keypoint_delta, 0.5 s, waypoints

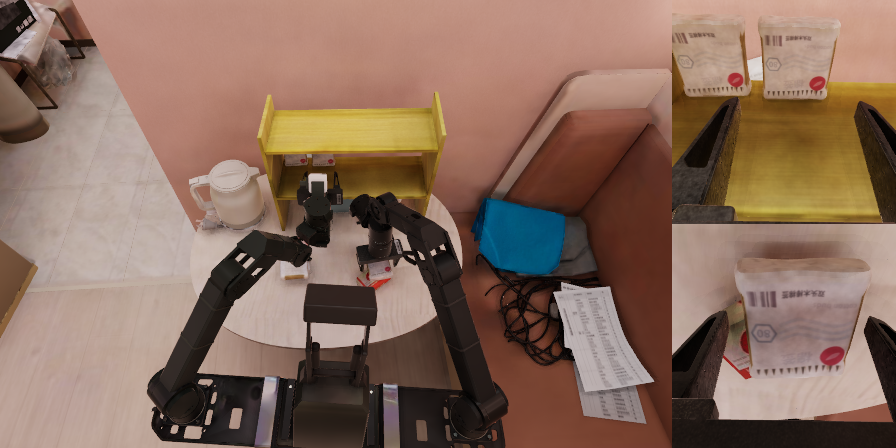R 100 964 528, 5 100 -1, 99 -4 16, 84. L -53 800 708, 1 2 100, 100 -1 -1, 72. Camera 1010, -1 82 57, 100 2 0

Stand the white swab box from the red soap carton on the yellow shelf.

R500502500505499500496500499 L500500500504500500495500500
